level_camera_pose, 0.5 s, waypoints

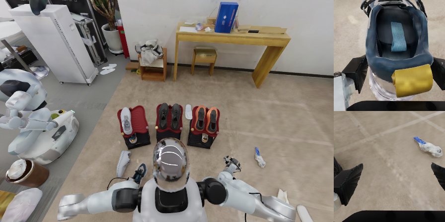R 590 1228 465, 58 47 66, 75 0 -66, 93. L -285 1429 349, 31 71 63, 89 0 -45, 74. Camera 1557, 0 77 64, 100 0 0
R648807366558547566575500434093 L429857337531571563589500455074

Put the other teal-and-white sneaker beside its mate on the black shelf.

R647807366558547566575500434094 L432852361516561578597504477033
